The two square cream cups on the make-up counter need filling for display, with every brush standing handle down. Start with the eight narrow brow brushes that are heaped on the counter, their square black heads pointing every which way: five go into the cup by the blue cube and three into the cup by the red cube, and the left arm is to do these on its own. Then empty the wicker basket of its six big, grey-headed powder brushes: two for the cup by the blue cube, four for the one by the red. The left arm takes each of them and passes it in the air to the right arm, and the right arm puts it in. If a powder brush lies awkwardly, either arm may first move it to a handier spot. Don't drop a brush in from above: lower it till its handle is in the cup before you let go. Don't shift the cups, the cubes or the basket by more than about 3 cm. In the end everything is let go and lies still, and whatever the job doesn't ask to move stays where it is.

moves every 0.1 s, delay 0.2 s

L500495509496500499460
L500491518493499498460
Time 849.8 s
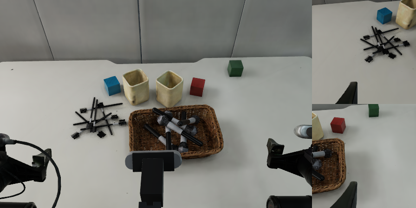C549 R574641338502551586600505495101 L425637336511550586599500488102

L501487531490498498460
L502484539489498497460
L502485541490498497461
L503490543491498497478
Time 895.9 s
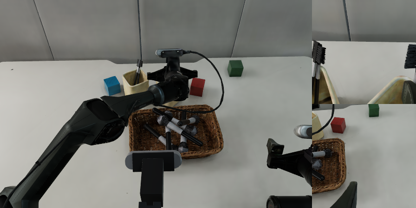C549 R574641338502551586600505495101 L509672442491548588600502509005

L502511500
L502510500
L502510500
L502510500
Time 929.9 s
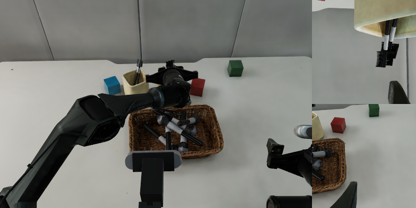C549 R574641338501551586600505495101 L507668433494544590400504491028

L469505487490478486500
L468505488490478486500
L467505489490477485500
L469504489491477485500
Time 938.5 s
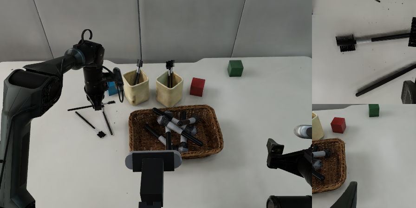C549 R574641338501551586600505495101 L447689411491600501525503403005

L505494504506496497497
L509489509511493494497
L513487512515490492497
L516485515518488490497
L518483517519486488497
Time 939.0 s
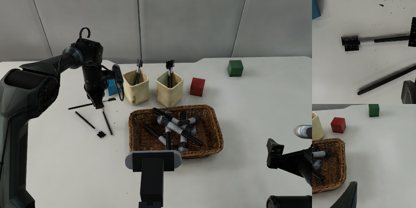C549 R574641338501551586600505495101 L448686412494600507529508405005

L518482518519486487497
L518481518519486486497
L518481518518486485497
L518480518518486484497
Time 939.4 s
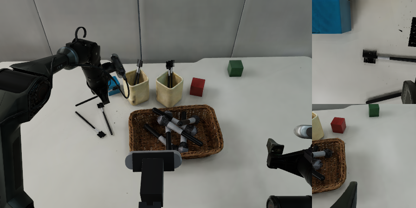C549 R574641338501551586600505495101 L453680417503596526543522413005

L518479518517486483497
L518478518517486483497
L518478518517487482497
L518477518516487481497
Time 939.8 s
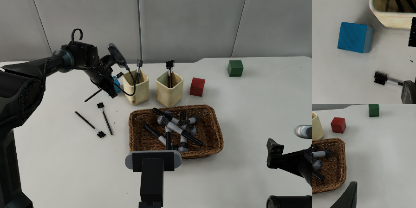C549 R574641338501551586600505495101 L458673423513588545559530425005

L518477518516487480497
L518476518515488480497
L519475518515488479497
L518475518515489479497
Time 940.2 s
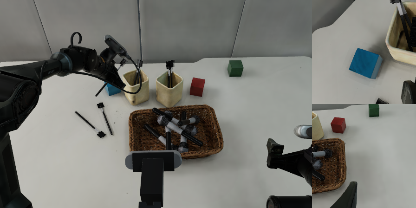C549 R574641338501551586600505495101 L464666428521576561574529439005

L518474518515490478497
L518474517514490477497
L517474517514491477497
L517475517513491476497
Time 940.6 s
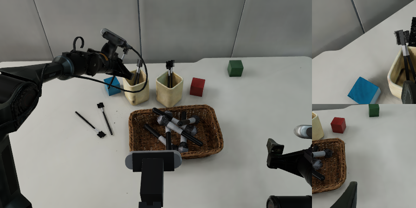C549 R574641338501551586600505495101 L469658434528561574585520452005

L516478517513493476497
L517482516512494477497
L515495513510496482497
L513506510508497485497
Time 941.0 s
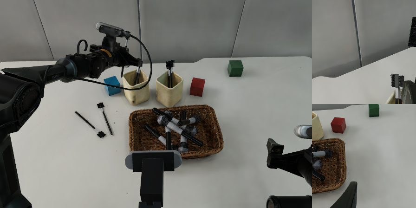C549 R574641338501551586600505495101 L474648440532541585593503463005

L508522506505498490497
L504533503502499494497
L502542501501500497497
L502544500
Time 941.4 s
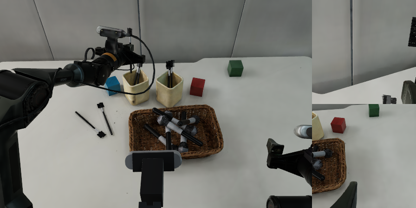C549 R574641338501551586600505495101 L477650443534530589594494466005

L501532500
L501528500
L501525500
L500525500
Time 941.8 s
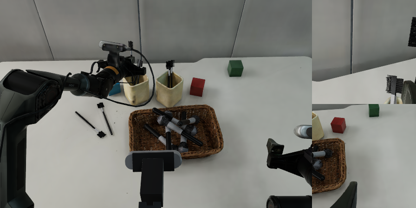C549 R574641338501551586600505495101 L477662443534530589594492467005

L500523499
L500520499
L500516499
L500515499
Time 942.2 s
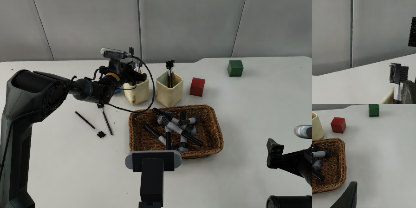C549 R574641338501551586600505495101 L477668443534529589594492467005

L499515499
L499514499
L499514499
L499514499
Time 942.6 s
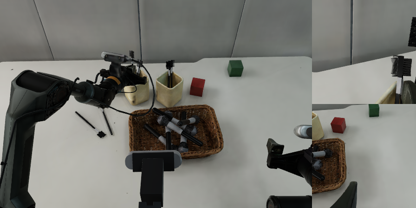C549 R574641338501551586600505495101 L477671443534529589594492467005

L499511499
L499508499
L499505499
L499505499
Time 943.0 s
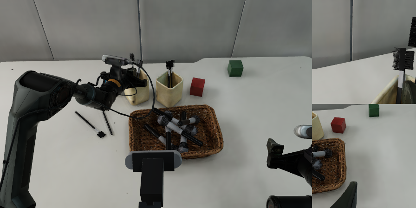C549 R574641338501551586600505495101 L477674443534529589594492466005

L498504499
L499503499
hold
hold
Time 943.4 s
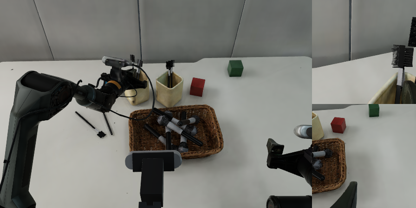C549 R574641338501551586600505495101 L478675443535528589594492466005

hold
L499500500500500500529
L499500500500500500529
L499500500500500500520
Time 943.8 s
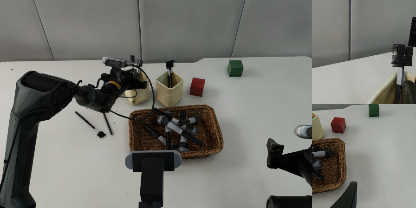C549 R574641338501551586600505495101 L478675442535528589594492466009

L499499499
L497492492
L494484485
L488477477496499500493
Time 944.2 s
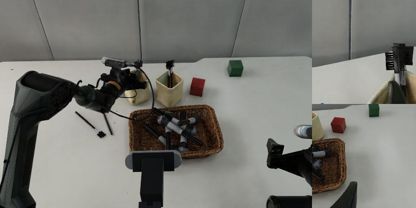C549 R574641338501551586600505495101 L477676442535529589594492466032

L484473474493498499493
L483486479485496499500
L482502485479495500500
L482514489475494500500
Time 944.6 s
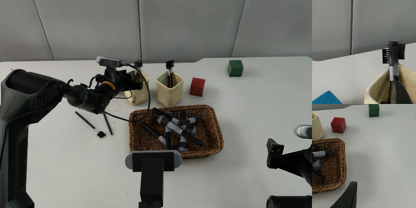C549 R574641338501551586600505495101 L474670435535533588594490467026

L482517490474493500500
L484514493475492500500
L485511494476492500500
L485511494477492501500
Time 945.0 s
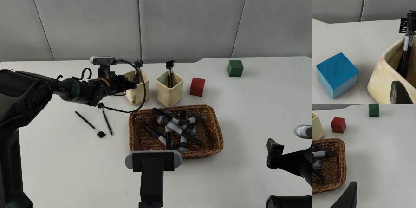C549 R574641338501551586600505495101 L468675431529555578596482477026

L484511493477491501500
L484512493477491501500
L485514492476489501500
L485518491475489501500
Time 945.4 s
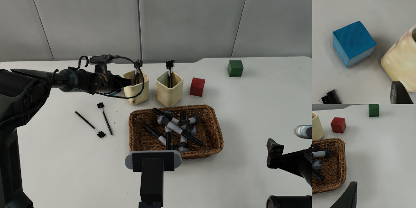C549 R574641338501551586600505495101 L463680429521574564598480491026

L485519490474488502500
L484518489475489503500
L484517489475488503500
L484516488476488504500
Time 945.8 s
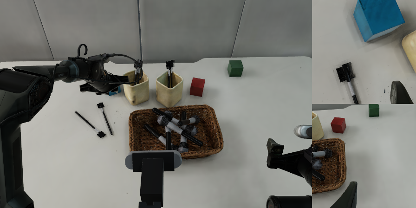C549 R574641338501551586600505495101 L458685428513588545598481508026

L485515489477489504500
L489510490483492503500
L490508491485493503500
L492507492487494503500
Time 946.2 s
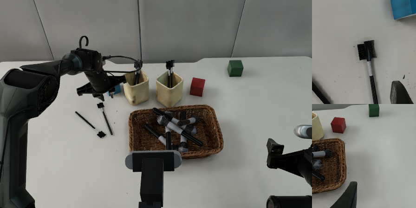C549 R574641338501551586600505495101 L453691425506597524596488524026

L492506493488494503500
L492506493489495503500
L492505494489495503500
L493504494489495503500
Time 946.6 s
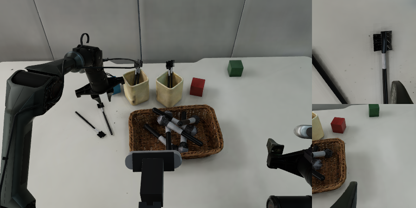C549 R574641338501551586600505495101 L451694424502599512595495532026

L492504493489495503500
L494502493492497502500
L496500495495498501500
L498498496
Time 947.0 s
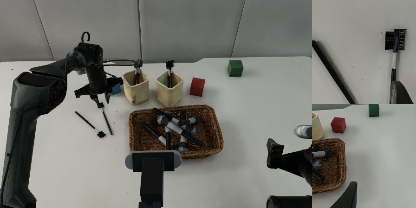C549 R574641338501551586600505496101 L449697423499600503593500537026

L500497497
L500497497
L500498497
L500498498
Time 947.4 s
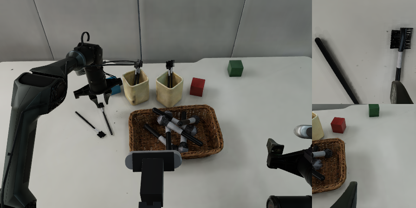C549 R574641338501551586600505496101 L448697423499600501592501538026

hold
hold
hold
hold
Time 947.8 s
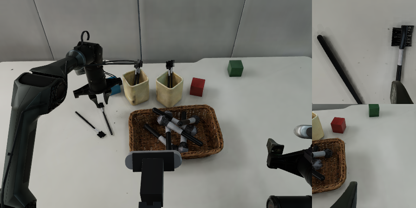C549 R574641338501551586600505496101 L448696422498600500592502538026

hold
L501508499
L501516497
L500524497
L500529497
L500528499
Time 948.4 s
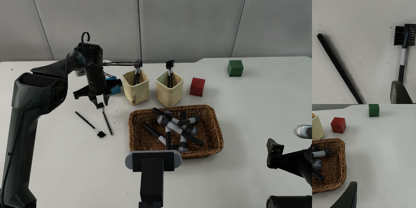C549 R574641338501551586600505496101 L448698421498600498592503538026

L501525500
L500519501
L500514501
L500509500
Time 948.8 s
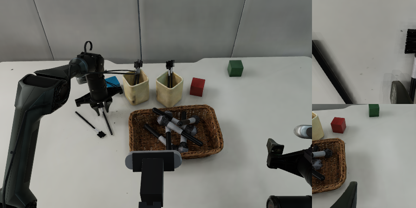C549 R574641338501551586600505496101 L448707421498600498592503539026

L500506500
L500505500
L500505500
L500505500
L500504500
L500504500
L500504500
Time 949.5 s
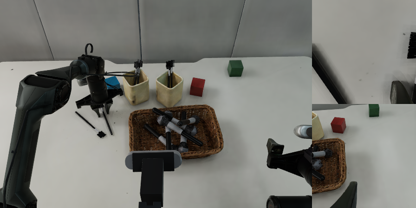C549 R574641338501551586600505496101 L448708421498600498592503539026

L500504500501500501475
L500504500500500501475
L501504499500500500488
L502504499
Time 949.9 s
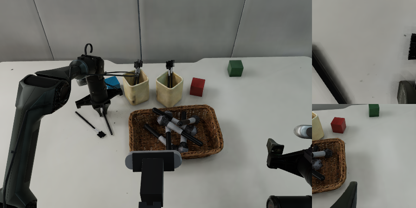C549 R574641338501551586600505496101 L447708421498600499592503539009

L501504499
L501504499
L501499499
L501495499
L501487498
L501479498
L501466498
L501454499
L501448500
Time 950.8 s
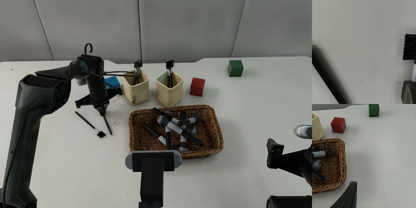C549 R574641338501551586600505496101 L447707421498600499592503539005

L502448501
L502462500
L502474499
L502483499
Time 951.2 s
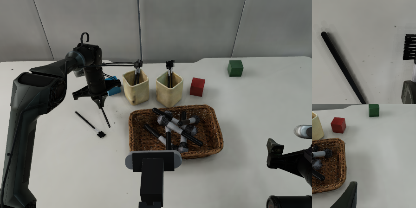C549 R574641338501551586600505496101 L447696421498600499592503539005

L502485500
L502485500
L502485500
L502487501
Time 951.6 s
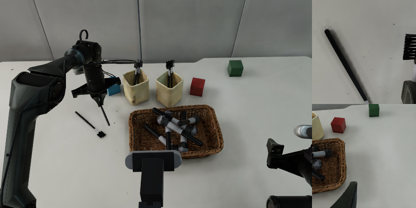C549 R574641338501551586600505496101 L447695421497600498592503539005

L502491501
L501496501
hold
hold
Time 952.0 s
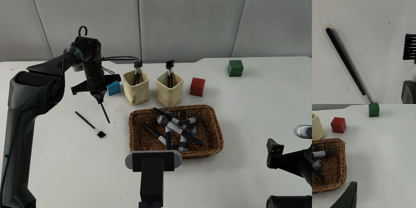C549 R574641338501551586600505496101 L447691421498600500592502539005

hold
L502497501503501501497
L505493502506503501497
L509486506513507502497
L511482509518509502497
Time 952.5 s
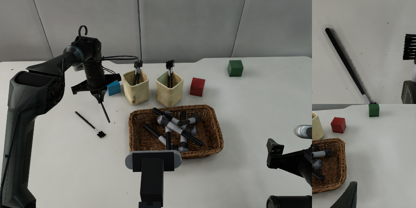C549 R574641338501551586600505496101 L448690421498600500592502539005

L513479513522511502497
L514477515524512501497
L514476516524513501497
L515475516524514500497
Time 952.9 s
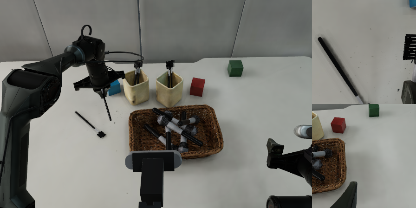C549 R574641338501551586600505496101 L452683422497598517595498530005

L515474515525514500497
L516473515525514499497
L517472515525515499497
L518471515524515498497
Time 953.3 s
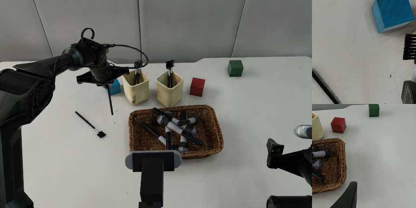C549 R574641338501551586600505496101 L456675426501591541599492515005

L519471514524515498497
L519470514524515497497
L520469513524516496497
L520468512524516496497
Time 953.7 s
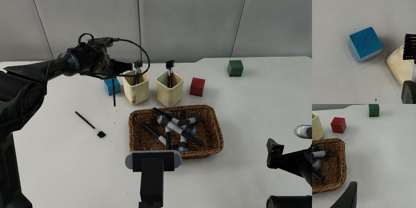C549 R574641338501551586600505496101 L462666430510578562599489498005

L520468512524516496497
L519467512524515495497
L518467512524515495497
L518466512524516495497
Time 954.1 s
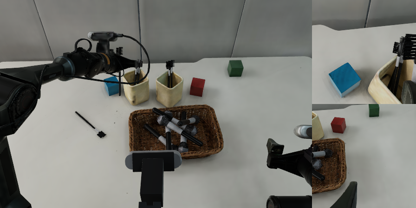C549 R574641338501551586600505496101 L469656433525561576597487479005

L517466512523516494497
L517468511522516493497
L516479508519514493497
L514491506516513494497
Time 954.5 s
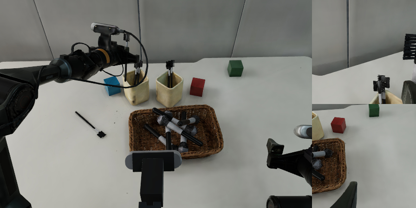C549 R574641338501551586600505496101 L474645437540539583591491460005

L509511504511509496497
L504527503506505498497
L501540502502502499497
L498546502
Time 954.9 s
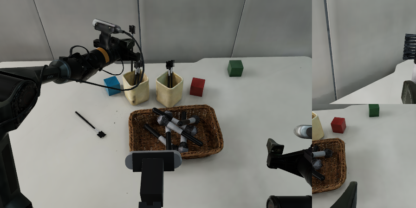C549 R574641338501551586600505496101 L479641438552523582585494448005

L497547502
L497546502
L497532501
L496528501
